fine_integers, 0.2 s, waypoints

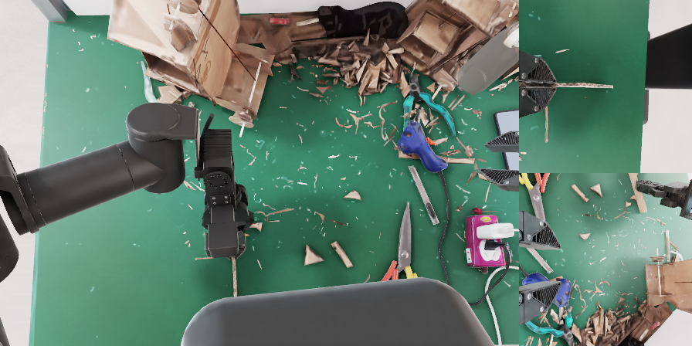R 309 -333 220, 22 61 -76, 94 -34 0, 39. L 173 83 33, -55 -4 -83, -7 100 0, 7. Camera 155 32 870, 20 0 -98, -1 -100 0
30899,-33259,21986,-21515,-15062,-7941,3930,17342,8322,3299,839,-25537,299,661

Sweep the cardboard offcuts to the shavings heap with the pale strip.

30971,-33188,22012,-21369,-15134,-7871,4004,17717,6126,3279,697,-25552,250,508
